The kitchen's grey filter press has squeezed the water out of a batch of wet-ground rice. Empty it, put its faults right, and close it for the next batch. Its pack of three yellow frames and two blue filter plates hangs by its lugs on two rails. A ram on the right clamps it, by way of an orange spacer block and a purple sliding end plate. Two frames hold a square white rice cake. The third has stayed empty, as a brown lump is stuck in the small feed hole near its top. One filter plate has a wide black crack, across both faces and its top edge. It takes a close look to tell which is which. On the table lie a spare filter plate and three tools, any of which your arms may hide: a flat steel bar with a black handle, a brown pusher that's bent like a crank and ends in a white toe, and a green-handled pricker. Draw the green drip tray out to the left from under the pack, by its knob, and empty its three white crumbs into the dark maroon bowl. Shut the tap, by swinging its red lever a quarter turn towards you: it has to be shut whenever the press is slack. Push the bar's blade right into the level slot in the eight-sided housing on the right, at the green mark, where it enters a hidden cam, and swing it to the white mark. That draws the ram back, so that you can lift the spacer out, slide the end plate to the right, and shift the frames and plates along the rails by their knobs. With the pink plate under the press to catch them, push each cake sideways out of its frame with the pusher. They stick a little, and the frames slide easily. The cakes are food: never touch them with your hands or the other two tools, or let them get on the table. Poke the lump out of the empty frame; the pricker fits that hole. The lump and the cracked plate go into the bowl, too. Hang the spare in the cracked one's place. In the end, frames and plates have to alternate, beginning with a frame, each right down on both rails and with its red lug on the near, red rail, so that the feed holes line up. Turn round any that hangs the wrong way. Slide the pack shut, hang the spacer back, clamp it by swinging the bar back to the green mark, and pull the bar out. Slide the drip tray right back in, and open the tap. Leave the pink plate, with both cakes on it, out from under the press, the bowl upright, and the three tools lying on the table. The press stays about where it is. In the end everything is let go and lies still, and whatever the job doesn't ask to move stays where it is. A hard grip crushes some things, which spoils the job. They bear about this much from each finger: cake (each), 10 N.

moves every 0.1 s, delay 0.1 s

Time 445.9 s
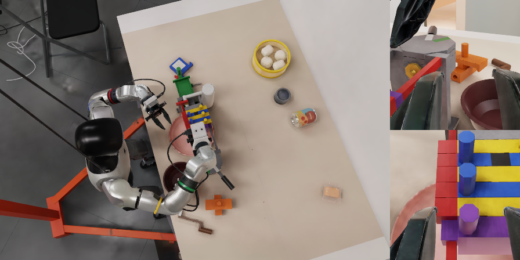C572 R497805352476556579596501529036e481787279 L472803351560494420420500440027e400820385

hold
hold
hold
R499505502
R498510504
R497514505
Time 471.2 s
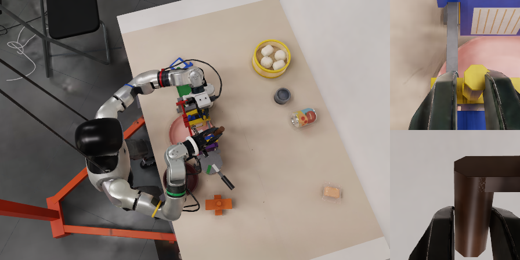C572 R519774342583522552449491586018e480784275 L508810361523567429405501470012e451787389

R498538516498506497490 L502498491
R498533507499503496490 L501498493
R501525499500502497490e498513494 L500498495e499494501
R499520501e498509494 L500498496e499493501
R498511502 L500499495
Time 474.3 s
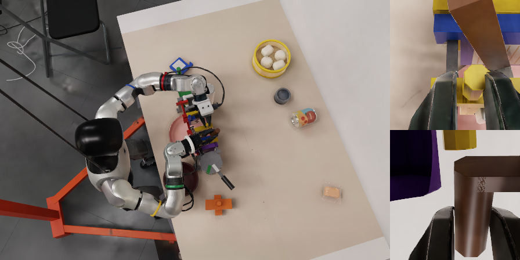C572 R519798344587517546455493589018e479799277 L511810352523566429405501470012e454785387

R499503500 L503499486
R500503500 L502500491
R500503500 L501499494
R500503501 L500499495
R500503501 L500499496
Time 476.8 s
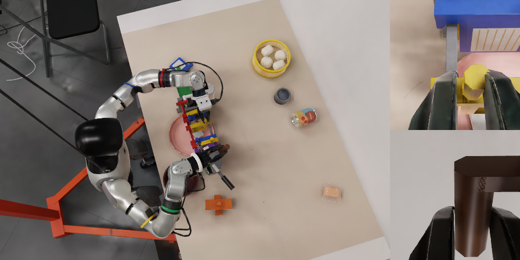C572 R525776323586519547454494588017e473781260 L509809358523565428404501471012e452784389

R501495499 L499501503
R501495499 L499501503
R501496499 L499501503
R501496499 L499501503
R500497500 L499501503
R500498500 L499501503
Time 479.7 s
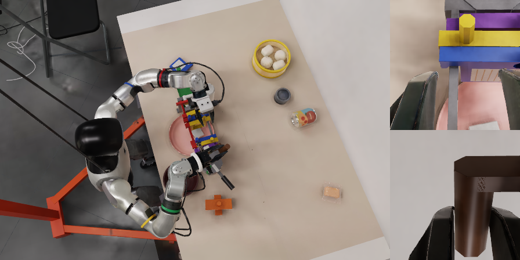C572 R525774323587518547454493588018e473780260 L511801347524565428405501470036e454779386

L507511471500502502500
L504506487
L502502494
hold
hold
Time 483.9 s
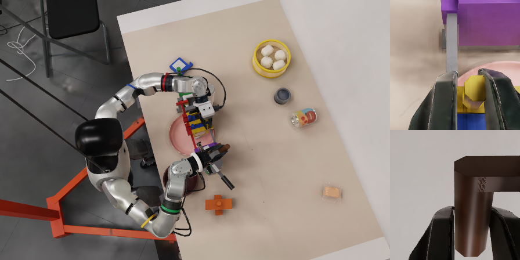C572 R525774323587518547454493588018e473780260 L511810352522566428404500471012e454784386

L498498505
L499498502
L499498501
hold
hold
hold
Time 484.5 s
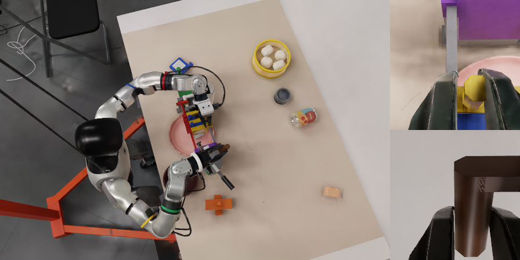C572 R525774323587518547454493588018e474780261 L510810353522566428404500471012e454784387

hold
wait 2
R497495515 L501500498
R494489530501499499490 L501500496
R491508538500500500490 L502500493
R491528534499503502490 L503500490
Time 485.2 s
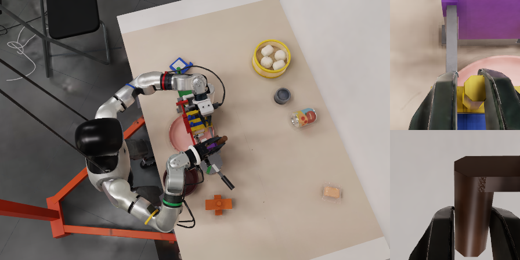C572 R522772333585517549451492587018e476781266 L510810354522566428404500471012e454784387

R494538520498504500490 L503500488
R497539508 L503499487
R502531498499502498490 L503498490
R500524500 L502498492
R500512501 L501499494
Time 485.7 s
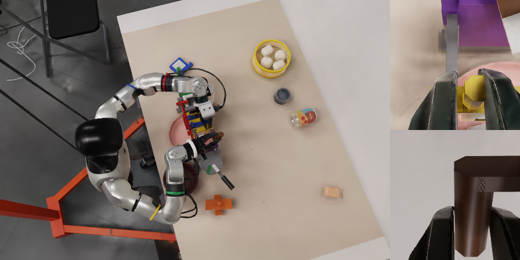C572 R521788337587519545455493589018e479789271 L511810351522566428404500471012e455784386

R499505501 L501499495
L501499495
L501499495
L501499496
L500499497
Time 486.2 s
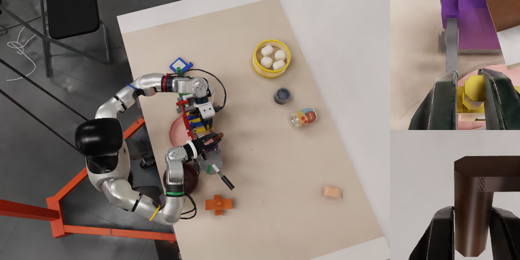C572 R521789337587518546455493589018e479790271 L511810350522566428404500471012e455784386

hold
hold
hold
hold
R501508499
R501515499
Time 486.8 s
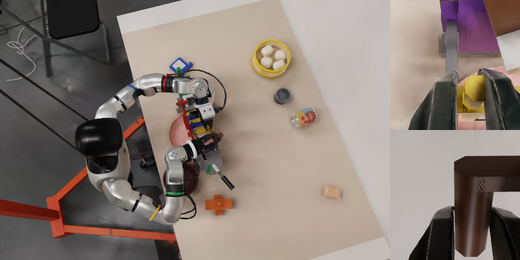C572 R521790337587518546455494589018e478792271 L511810350522566428404500471012e455784386

R501521499
R501523499
R501519499500500500490
R500513500
R500505501 L501499497
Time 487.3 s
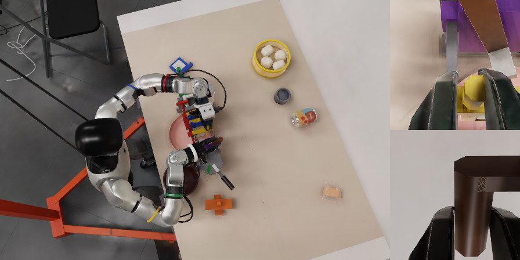C572 R521799337587519545455493589018e477796270 L511810350522566428404500471012e455784385

R500502500 L502499493
L503500490
L503501489
L503501489
L503501489
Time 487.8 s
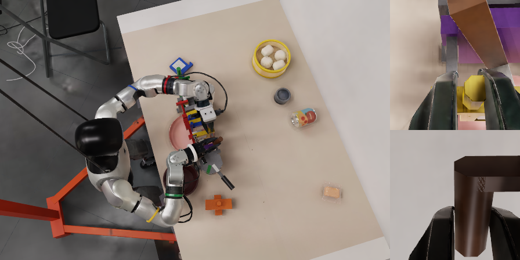C572 R521800337587519546455494589018e477797270 L512809346522566428404500471012e456783384

L503501489
L503501489
L503500488
L503501489
L502501493
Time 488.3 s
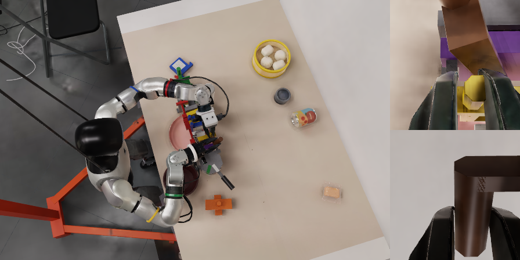C572 R521800336587519545455494589018e477797269 L514809342522566428404500471011e458783382

L502500495
R499499502 L501499496
R499499502 L501499497
R499499503 L498499506
R499499502 L495499515
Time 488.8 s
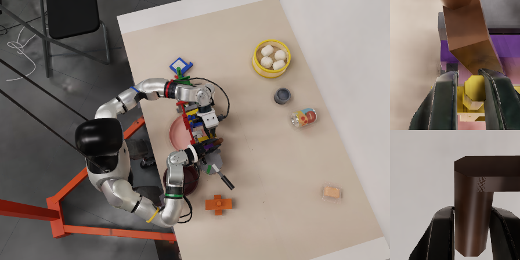C572 R522800336587519545456494589017e477797269 L514810342522566428404499470011e458783382

L492499523
L492501528
R501500498 L494502521
R501500498 L497502512
R501488499 L498503506
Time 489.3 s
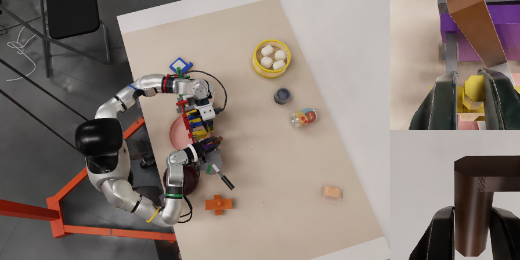C572 R521800337587519546454493589017e477796270 L512809348522565427404501472011e455783385

R501476499 L499503506
R501464498 L499503506
R501461497 L499503506
R502460496 L499503505
R503461495 L499503504
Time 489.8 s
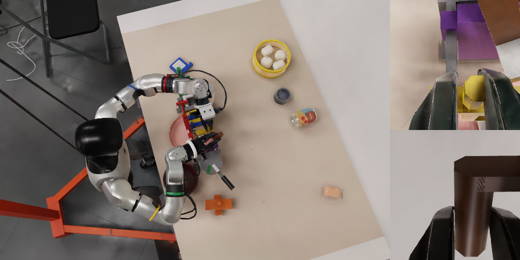C572 R520784338586517548453494588017e478788269 L512809349522565427404501472011e455783385

R509471477 L499503503
R514482460 L500503503
R514491458 L500503502
R510494468 L500503502
R505498485 L500502502
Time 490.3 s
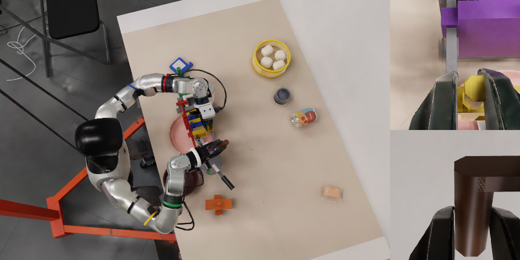C572 R524775325587519546454494589017e475781263 L511809349522565427404500472011e455783385

R503499492 L500502501
R502501498 L499502501
R503502497 L500502501
R503501496e497497497 L500502501
R503501496
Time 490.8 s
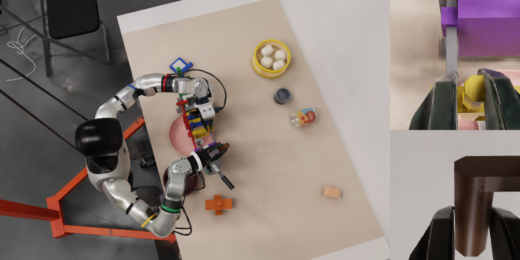C572 R525775324586518547453494588017e473780260 L511809350522565427404500472011e455783385

R502502497
hold
hold
hold
hold
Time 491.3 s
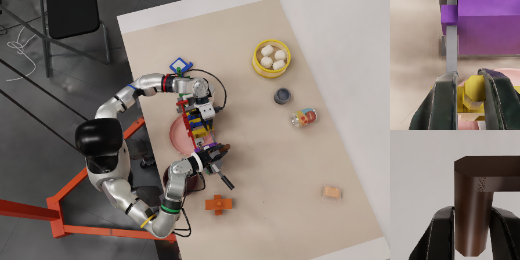C572 R525775323587519546454493589018e473780260 L511809350522565427404500472011e455783385

hold
hold
hold
R499499481503502504490 L502500491
R497499462505505509490 L505500482
R491504446507508514490 L508500472
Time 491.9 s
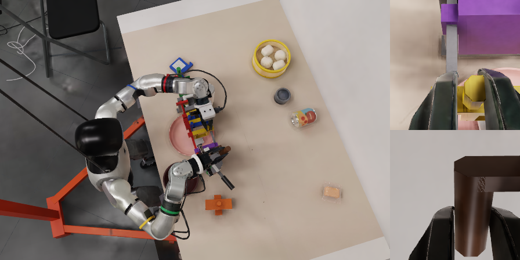C572 R526776316588522542459490591018e468778256 L512810348522566428404500471011e456784384

R485510445508507518490 L510497466
R480523446506508521490 L509497470
R475531453505508522490 L507498477
R472542462502507525490 L504498487
R471545467499507527490 L502497493
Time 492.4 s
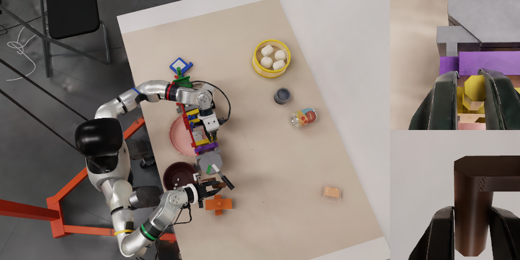C572 R518787289583548529481476595018e450771245 L515810338521566428404500471011e460783379

R474548469496507531490 L501498496499500499514
R476549465492507534490 L501498496499500499512
R482545461490507534490 L501490497499500499509
R485541461489507533490 L504481501
R491543459489508531490 L503473502500498498500
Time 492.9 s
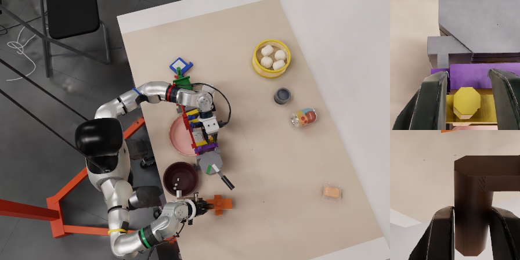C572 R509807275554583514501483599018e449771245 L514808336519566427404499474022e459782379

R494549458489509531490 L502471504500496498500
R498559461492511527490 L498472510503485496509
R499566466494512523490 L494475515505475495509
R501565471495512516490 L488477520505470493511
R502565476497511513490 L485480524503469491507
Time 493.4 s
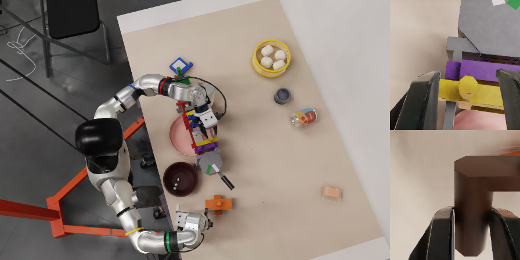C572 R510832261522598500520496598018e462785249 L513799342539569438413505451033e453779386

R501554482498507508490 L482483540497468487500
R500544489498504504490 L481485552493468485500
R498527491498501501490e501505501 L479483557490472483500e450529531
R499518497e500502500 L480483560489474483500e444525524
R497510497 L481481566492474483500
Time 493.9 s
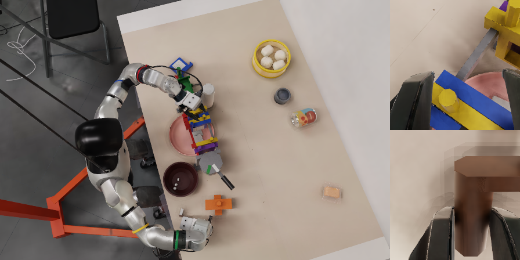C572 R510850257515599498528498596018e466792253 L503800365571558460446508416037e434786398

R498504499 L481481566495475484500
R497503500499499501517 L479486564500475486500
R497502500499499501517 L476492563504474488500
R497502500499499501513 L474503560506474488500
R497501500 L475507560508473486500
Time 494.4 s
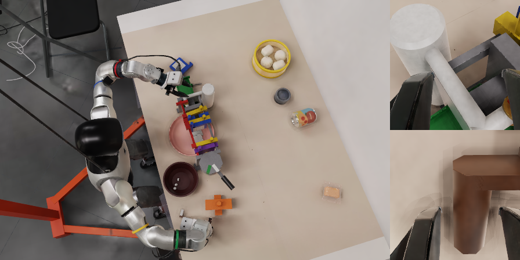C572 R511851257516599497527498596033e466792252 L490806392586549487482506402037e410796400

R497494500 L474520560507474486500
R498486500 L475524558506476485500
R498477500 L474534555501478486500
R499472502 L474535553500480486500
R499476502 L478534542499484491500
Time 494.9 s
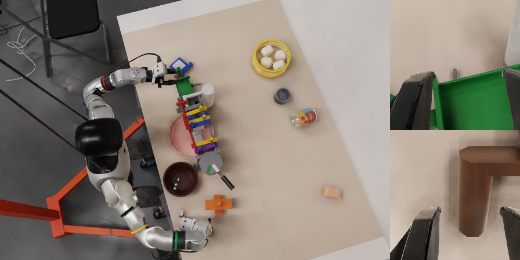C572 R510844256515599496528500596033e465790252 L479821414593532518519502402037e396812390

R499482503 L482527532499488494500
R499490502 L490513518501494497500
R500495502 L494505509502497499500
R500498501 L498499503503499501500
L498499502503499501500
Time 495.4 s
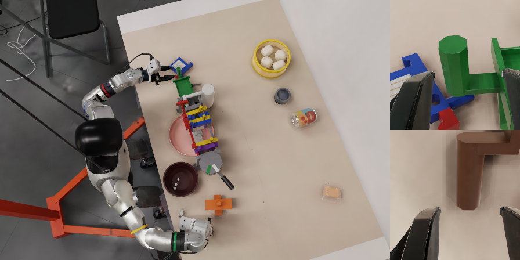C572 R509840257515599497527499596033e465788251 L475828422593527526528498404037e394818384

R501498501 L498499502503499501500
L498499502503499501500
L498499502
hold
hold
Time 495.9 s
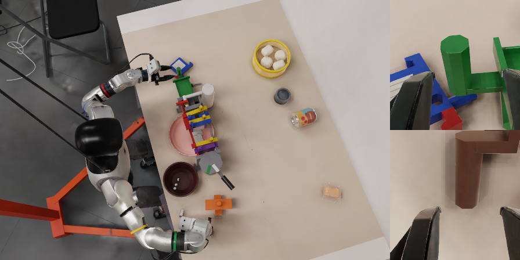C572 R510840257515599497527499596033e465788251 L475828422592527527528500404037e394818384

hold
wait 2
L507504503
L514508507
L520513510
L522517511
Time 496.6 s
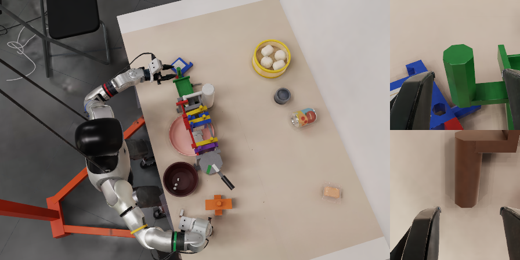C572 R510840257515599497527499596033e465788251 L479829424592526528529501404037e397819385

L519515509
L516513507
L509508503
L505504501
L502501499499500501463
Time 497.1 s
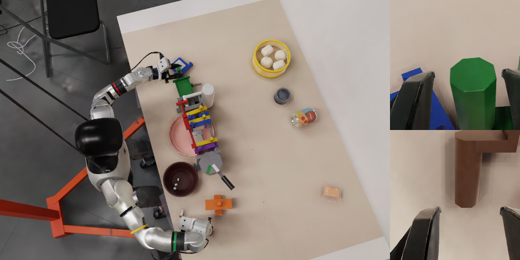C572 R510840257515599497527499596033e465788251 L485833427592527528529501404037e404820387

L502500499499501500463
L502500498499501500477
L502501498499501500481
L501501499499500500481
L501501499499500500481
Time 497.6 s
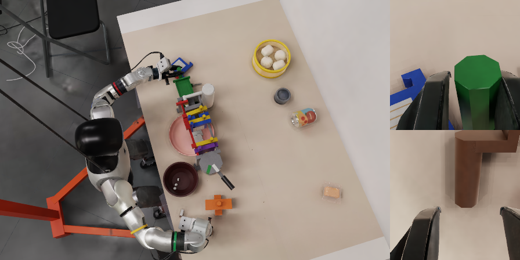C572 R510840257515599497527499596033e465788251 L485833427592527528529501404019e404820387

hold
hold
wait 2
L500497499
L500493498
L501487496
